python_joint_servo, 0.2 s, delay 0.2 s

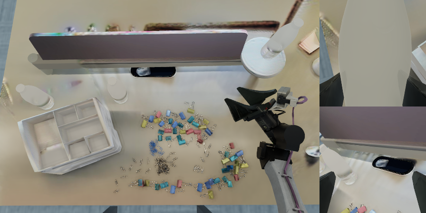R joints -10 109 73 48 -46 37, 535 -264 282, 79 59 14, 58 -67 -47, 86. L joints 36 113 130 -63 35 42, 435 528 314, 80 -13 -59, -28 -95 -17, 55. Camera 316 -3 1002, 24 -1 -97, 0 -100 1
right.servo_j([-0.174, 1.908, 1.274, 0.831, -0.801, 0.639])
right.gripper.move(0.086)
left.servo_j([0.622, 1.968, 2.271, -1.099, 0.604, 0.738])
left.gripper.move(0.055)

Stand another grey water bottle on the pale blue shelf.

right.servo_j([-0.168, 1.874, 1.263, 0.838, -0.876, 0.704])
right.gripper.move(0.087)
left.servo_j([0.519, 1.928, 2.354, -1.023, 0.654, 0.632])
left.gripper.move(0.036)
